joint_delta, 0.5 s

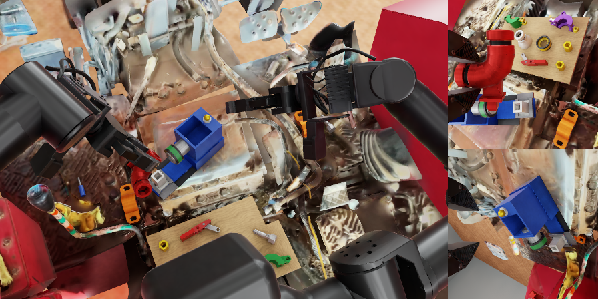R joints -36 -75 20 -109 43 -53 25, 474 -215 330, 51 62 -59, -21 76 61, 42. L joints 53 156 66 -89 -86 -59 44, 423 8 333, -18 -43 -88, 93 21 -29, 36. Camera 7 4 1167, 41 -16 -90, -38 -93 0

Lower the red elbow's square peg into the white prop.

R484403500422272528645501 L454518501538835437309464
